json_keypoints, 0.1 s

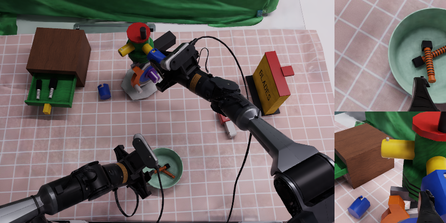R 440 15 211, 63 70 -33, 75 -67 0, 35. L 170 45 104, 30 -44 -85, -84 -55 -1, 29. Camera 10 -3 912, 37 -1 -93, 1 -100 1
{"right": {"points": [364.9, -68.9, 251.6, 419.8, 33.7, 211.5, 460.7, -2.9, 211.4]}, "left": {"points": [134.6, 97.0, 206.2, 149.6, 31.3, 103.9, 190.5, 57.9, 104.5]}}

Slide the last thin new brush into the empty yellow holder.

{"right": {"points": [365.2, -70.7, 252.4, 433.3, 20.2, 212.4, 448.2, 6.8, 212.4]}, "left": {"points": [161.1, 119.3, 219.5, 183.0, 54.5, 117.9, 221.8, 85.5, 118.6]}}
